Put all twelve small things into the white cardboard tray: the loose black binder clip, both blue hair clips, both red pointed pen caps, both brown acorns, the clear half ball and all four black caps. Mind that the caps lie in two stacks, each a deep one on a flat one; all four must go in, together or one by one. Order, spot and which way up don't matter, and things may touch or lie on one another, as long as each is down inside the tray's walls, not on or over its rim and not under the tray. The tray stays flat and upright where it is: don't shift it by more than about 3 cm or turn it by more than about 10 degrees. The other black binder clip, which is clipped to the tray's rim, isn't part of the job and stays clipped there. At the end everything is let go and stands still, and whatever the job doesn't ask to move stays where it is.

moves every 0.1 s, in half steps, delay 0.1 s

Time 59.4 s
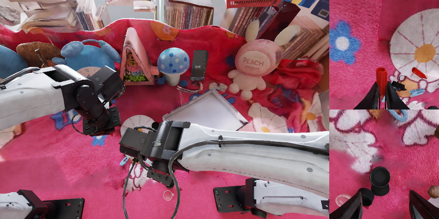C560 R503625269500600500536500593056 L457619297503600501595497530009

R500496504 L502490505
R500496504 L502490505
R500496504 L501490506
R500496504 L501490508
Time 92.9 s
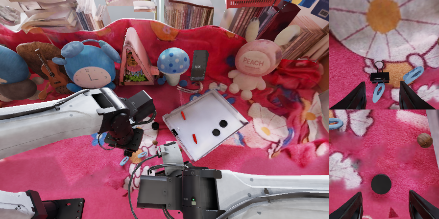C560 R509626265490594532594499533055 L472627287498600499598501479040

R496496500
R496496502
R496496502
R496496500
R496496500
R496496502
R496496502
R490512498 L498512501
R488524497 L495524502
R494526496 L495524502
R505528496 L498524501
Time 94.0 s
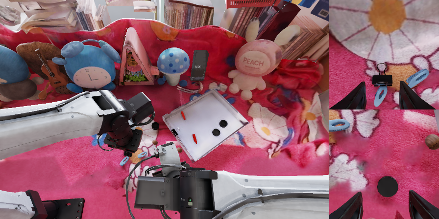C560 R507629265488594532594500534055 L470629287498600499598501479040

R505526498 L503524501
R506526499 L503524501
R508526499 L501524502
R506524499 L501526502
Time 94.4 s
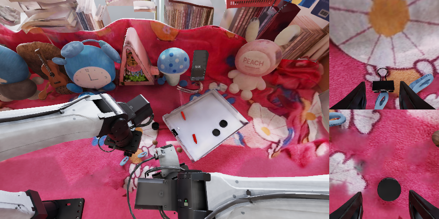C560 R507632264488594532594501534055 L471631287500600500598500479040

R506524499 L500530500498498501500
R506524499 L499534498
R508518499 L498528496
R509510500 L499522498495500504500
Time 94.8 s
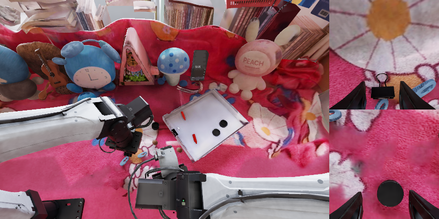C560 R507635264488594532594500534055 L471634287500600501598500479040

R506506499 L502516499
R504506500 L502516499
R504506500 L502514499
R504506500 L502514499
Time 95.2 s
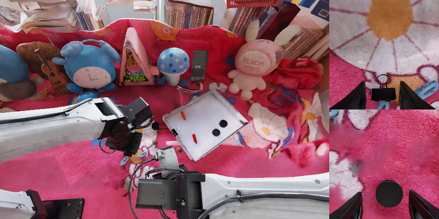C560 R507635264488594532594500534055 L471634287500600500598500479040

R504506500 L502514499
R504506500 L502514499
R504504500 L502514499
R504502500 L503510501
L503504501
L503500503
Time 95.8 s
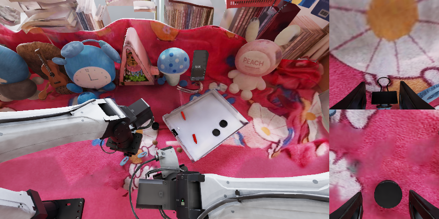C560 R507636264489594532594499533055 L470636287498600499598501479040

L503500503
L503500503
L505500502
L503500503
L503500503
L505500502
L503500503
L503500503
L503500503
L503500503
L503500503
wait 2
L503498501
hold
R500500500500500500460 L503498501500500500460
R500500500500500500460 L503498501500500500460
R500500500500500500466 L503498503501500497485
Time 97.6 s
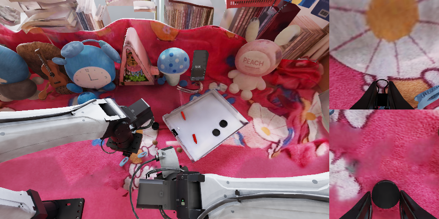C560 R507636264489594532594499533031 L470636287498600499598501479013

R500500500500500500470 L503498503501500497488
R500500500500500500470 L503498501500500500488
R500500500500500500470 L503498501500500500488
L503498501
L503498501
L503498501
L503498501
L503498501
L503498501
L503498501
L503498503
L503498501
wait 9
R501470502498502501490
R504440505
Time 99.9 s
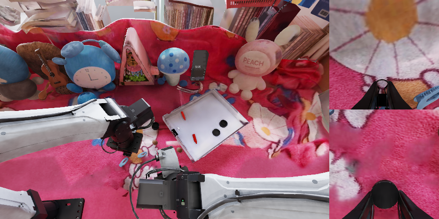C560 R509636264491594532594498533031 L471636287499600499598501479013

R494410505498504505490
R474418505499504513490
R487428519498512514490
R515434533496518511490
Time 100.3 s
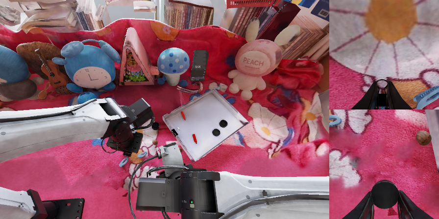C560 R510625265492594532595497532031 L471636287499600499598501479013

R522428538494522511490
R524442544494524516490
R531462550493526514490
R546480554492526510490
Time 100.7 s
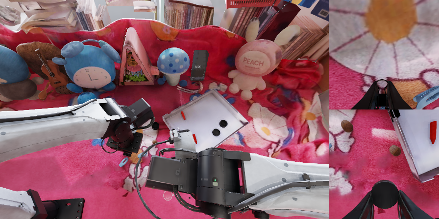C560 R517616274493594533599502516031 L471636287499600499598501479013

R538490535492516506490
R543498533491514504490 L503470501
R550502537491516504490 L503440503501500497490
R550504539491516504490 L507430506505502496490
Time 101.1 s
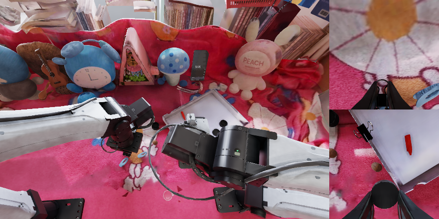C560 R526615282496594533600505500031 L470633287497600497598503479013

R541502532492510506490 L524420513511508491490
R534502526492508506490 L538416516515512489490
R529502526494508505490 L546414519515516489490
R528502527494506507490 L560432521517522488490
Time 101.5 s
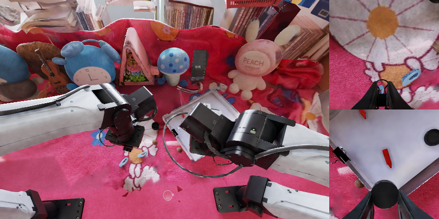C560 R534615289498595531599506489031 L475622290500600501597501476013

R527502525494506507490 L573452526517524488490
R527500525494506507490 L578472526516526491490
R514500516494502507490 L553494515508520499490
R515500518494502507490 L553506515506520499490
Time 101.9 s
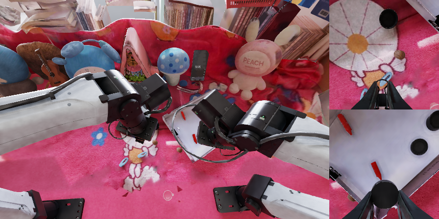C560 R539615294499595530598507480031 L487615294507599509594496466013

R516500521496504506490 L565504521509522496490
R523500527497506508490 L580502527513524494490
R514500522496502506490 L564502519511520495490
R517500523494504507490 L564502519511520495490
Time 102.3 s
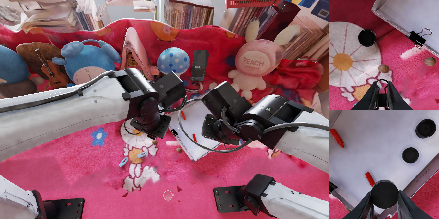C560 R544615298500595530596509474031 L497615298511599512590495457013

R519500529495506509490 L570500523510522493490
R525500537497510508490 L585502527512524492490
R515496528497504508490 L566504519508520494490
R517494534498506510490 L566506519508522494490
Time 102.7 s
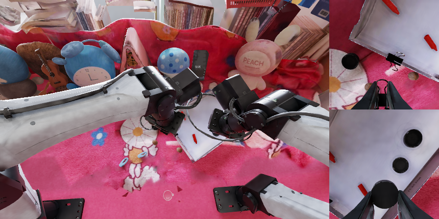C560 R550616302501596528593509465031 L508615302517597516586493449013

R522492545499508512490 L573504522509522491490
R529488555501512513490 L588506524511526491490
R518486545502506510490 L568508513506522495490
R523488551503508512490 L561526510506522493490
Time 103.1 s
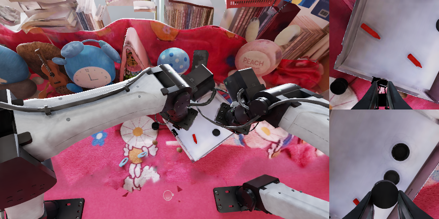C560 R557617307502596527589510456031 L520615307523596519581493441013

R533490562503514512490 L560538510506520493490
R546490572501520513490 L566552510505522491490
R528490553503510512490 L548544500500518496490
R523508551505508511490 L532546492499514498490
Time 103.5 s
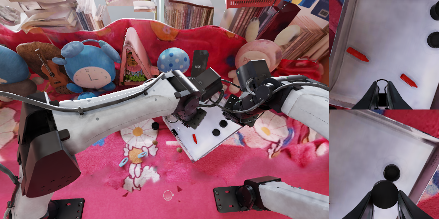C560 R565617315504596526582512445031 L528621311527594521576493436013

R523526551506508513490 L525544491498512496490
R533544553501514513490 L522552490498510496490
R521536532498508510490 L509556481495510502490
R506550513497500508490 L497562475492508506490
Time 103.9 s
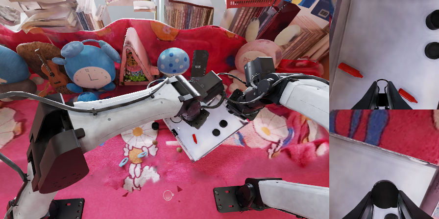C560 R571622323504596529577516438031 L531623313531592524574492434013

R494564507499496507490 L495558474492508506490
R494566496494496507490 L497548475492506506515
R496556491492496506490 L497542475492506506515
R495530498496496506515 L498536477494506505511
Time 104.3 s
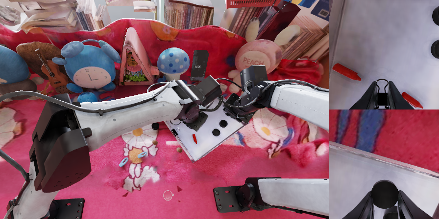C560 R571631323503596529577516438031 L531627313531592523574492433026

R496518500499496507515 L498532477493506503500
R495512498498496505513 L498502477493506503500
R495508498496496506500 L496472477493506503500
R494506501498496505500 L502456479495506502500
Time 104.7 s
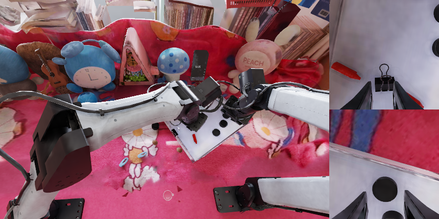C560 R571632323503596529577517438044 L529627311527594521574493434026

R487458499496496506500 L506412484497504497500
R481412497496496506500 L497390479496504500500
R459394512502496505500 L480404470496502500500
R436394529512498508500 L470428463497502497500
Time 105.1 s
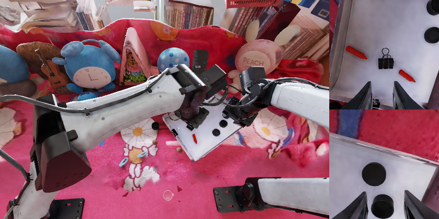C560 R570625320503598521577512437044 L527613310525595519575494434026

R423420515505500506500 L450448452495502502500
R421450505501504506500 L433454445493500503500
R418466504502506504500 L427462441495498502500
R417478500497508503500 L422474439493498503500
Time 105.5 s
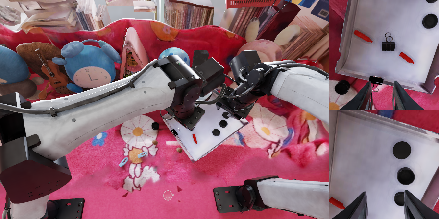C560 R556616319500598521579512440044 L517608304520597516575495434026

R439486501497508503500 L444482453
R440490503497510503506 L447486456496498500506
R434490499496508502506 L438490451494498501506
R418490498495506502500 L424490444493496503500
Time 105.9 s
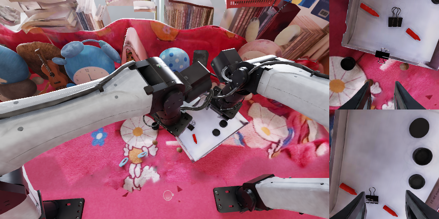C560 R546615317501598517579510439050 L507608297516598513576497435032

R437492502497508503500 L443484458
R435492501497508503500 L442486458496498500500
R427492498495508502500 L433492454493496503500
R410492495493506503500 L422496445491496504500
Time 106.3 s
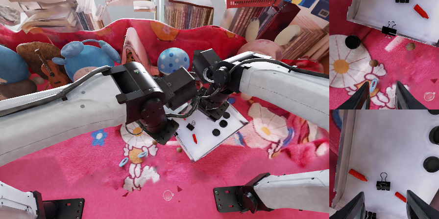C560 R535615314501599514578508438050 L497606291514598512577497436032

R429494499495506504500 L438494456495496502500
R428494497495508504505 L438494456495498502506
R422492493493506503505 L433498454493496503506
R408494491491506504500 L421500448492496506500
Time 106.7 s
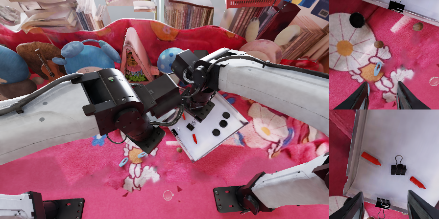C560 R523614313502599511578506437054 L488605284511599510577498436037

R427496494494506505500 L438498460493496503500
R426502492492506506500 L436502461493496503500
R418504489489506505500 L427510456491494504500
R401508485487504506500 L415512448490494507500
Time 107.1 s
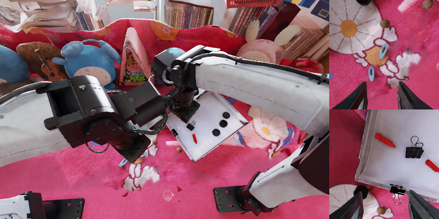C560 R512614312502600508577503436054 L478605279508599508578499437037

R424508488490504507500 L435506459493494503500
R438520489490506507500 L450532472491494504500
R444528492489506505500 L455562479490494507500
R439536492489504505500 L455576479489494509500
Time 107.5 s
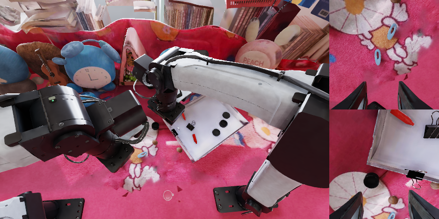C560 R502617310502600505576501435054 L470609275504600506579501439037

R452534491489502505500 L469568485490496507500
R464526494492502506500 L484556494493496503500
R471518500494502507500 L492552497493496503500
R474516501494500507500 L490552493491498504500
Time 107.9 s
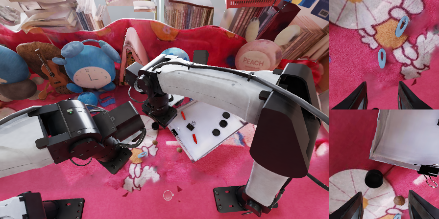C560 R499622309503600502576499434054 L468616275502600505580501440037

R475516498496500506500 L488548492492498506500
R477514497496500506500 L487540491491498504500
R480514496495498504500 L487538491491498504500
R484516494493498503500 L487538491491498504500
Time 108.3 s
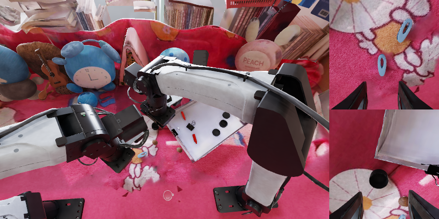C560 R497623310502600503575500434054 L468621276501600504581502441037

R484520494493498503500 L489536490491498504500
R484520494493500503500 L489536490491500504500
R486518493493500503500 L488532488493500503500
R488516492493498503500 L485526487493500503500
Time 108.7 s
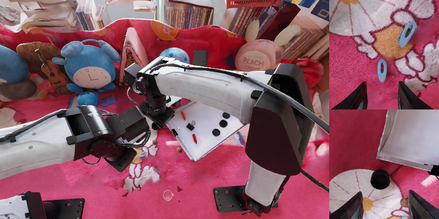C560 R497624310502600502575500434054 L469624276500600503581502441037

R488514492492498501500 L485522487493500503500
R490514492492498501500 L485520487493500503500
R490514492494498501500 L485520487493498503500
R488510492495498502500 L485520487493498503500
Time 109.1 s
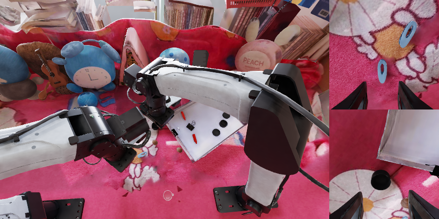C560 R496624310502600502575500434054 L469624276500600503581502441037

R488510492495498502500 L485518487493500503500
R490510492495498502500 L485518487493500503500
R490510492495500502500 L487520486493500503500
R490510492495500502500 L487518486493500503500
R490510493495498502500 L485518487493500503500
R490510493495498502500 L487518486493500503500
R490510493495498502500 L487518486493500503500
R490510493495498502500 L485518487493500503500
R490510493495498502500 L488518488493500503500
R490510493495498502500 L487518486493500503500
R490510493494500501500 L488518488493500503500
R493508494 L488516488494500501500
R494502496 L488516488494500501500
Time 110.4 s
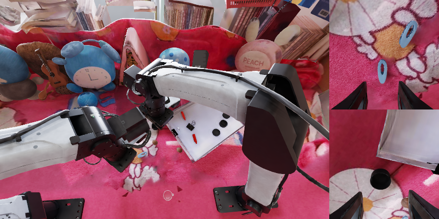C560 R496626309502600500575499434054 L469624276500600503581502441037

R494496501 L488516488492500501500
R494496501 L487516486492498501500
R494496501 L487516486494498501500
R496496500 L487516486494500501500
R496496502 L487516486495500502500
R496496502 L488516488494500501500
R496496502 L488516488494500501500
R496496502 L482532480492500501500
R496496502 L477548473493500503500
R496496502 L475572470491500504500
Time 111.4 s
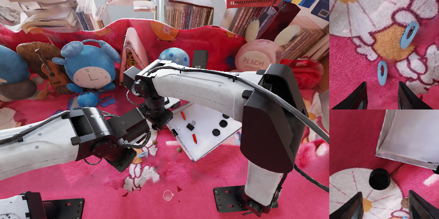C560 R495626309501600499575498434054 L468627276500600503581502441037

R495496502 L479580472493500503500
R495496502 L478572475491500504500
R489512505 L478548475489498505500
R485526507 L482526480491498504500
